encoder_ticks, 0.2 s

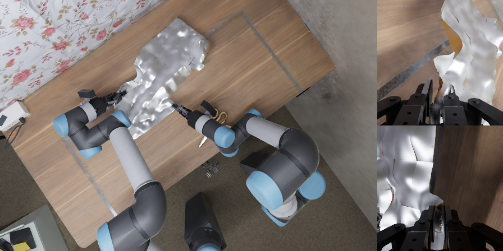R joints -174 -62 132 -214 -80 83, 568 -7 123, 78 26 -57, -54 -19 -82, 9. L joints -182 -45 76 -129 -146 24, 752 145 147, 3 -84 -55, -53 -48 70, 9. Camera 412 47 1429, 5 -4 -100, -59 -81 0
73,1340,3545,-385,1136,2991,9,-28,1540,2908,586,383,2324,9

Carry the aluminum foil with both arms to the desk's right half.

42,1335,3555,-386,1164,2970,0,-44,1534,2919,551,388,2287,0
